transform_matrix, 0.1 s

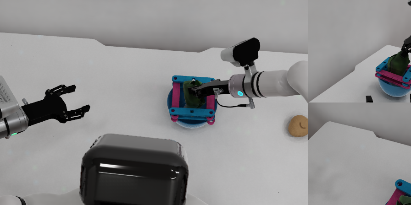R 440 -89 175, 27 67 -69, 65 -66 -38, 4. L 354 195 233, 60 -70 -39, -76 -65 0, 61. Camera -74 -33 1055, 47 4 -88, 9 -100 0
right matrix: 0.711 0.651 0.266 0.440 0.349 -0.655 0.670 -0.089 0.611 -0.384 -0.693 0.175; gripper: 0.004
left matrix: 0.252 -0.757 0.603 0.354 -0.297 -0.653 -0.696 0.195 0.921 -0.003 -0.390 0.233; gripper: 0.061

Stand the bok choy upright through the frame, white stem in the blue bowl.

right matrix: 0.713 0.650 0.265 0.439 0.347 -0.655 0.671 -0.088 0.609 -0.387 -0.692 0.173; gripper: 0.000
left matrix: 0.252 -0.757 0.603 0.354 -0.295 -0.653 -0.697 0.195 0.922 -0.003 -0.388 0.233; gripper: 0.062
